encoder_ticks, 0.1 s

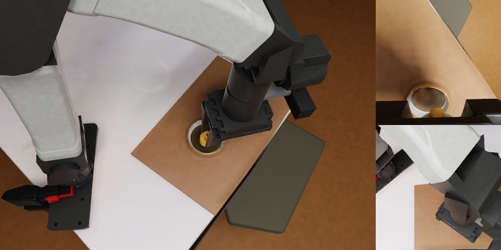R joints 10 100 66 -58 0 -1, 245 44 44, -4 -1 -100, 19 -98 0, 21. Camera 194 -181 536, 3 45 -89, 100 -6 1
2165,3190,2795,1392,2050,2042,21

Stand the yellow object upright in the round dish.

2200,3182,2794,1397,2052,2053,0
